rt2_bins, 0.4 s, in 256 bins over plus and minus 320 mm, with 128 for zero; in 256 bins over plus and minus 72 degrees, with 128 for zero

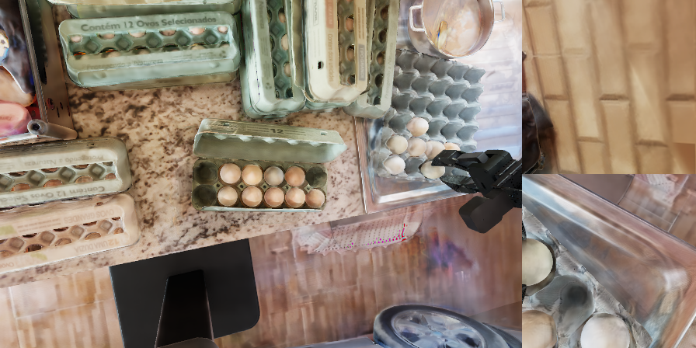R 203 -647 78, 3 -4 -100, 87 50 0, 38. L 488 322 287, 92 -30 -25, -31 -95 -1, 95. Camera 307 -89 694, -7 -22 -97, -14 -96 23

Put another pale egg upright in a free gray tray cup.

0 128 128 125 128 128 128 173 128 128 128 128 128 128 0
